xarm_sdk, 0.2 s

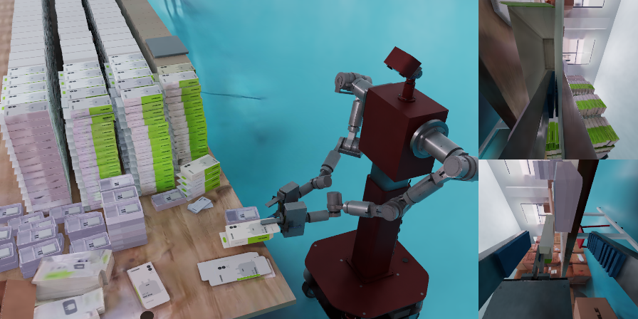R 498 -90 23, 93 37 0, 0 0 -100, 74. L 568 22 75, 99 -13 3, -3 0 100, 2. Base. Head 0 54. Camera 1154 1298 1339, -29 -77 -56, -94 35 0
right.set_servo_cartesian([498.0, -89.6, 23.0, -89.8, -0.2, -68.2])
right.set_gripper_position(849)
left.set_servo_cartesian([567.8, 22.1, 74.8, 88.3, -0.4, 82.7])
left.set_gripper_position(22)
base.move(0.0, 0.0, 0.0)
head.move(0.0, 54.2)

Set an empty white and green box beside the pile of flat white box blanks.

right.set_servo_cartesian([500.0, -91.6, 23.0, -89.8, -0.2, -68.2])
right.set_gripper_position(850)
left.set_servo_cartesian([569.8, 19.9, 74.8, 87.9, -0.1, 83.1])
left.set_gripper_position(19)
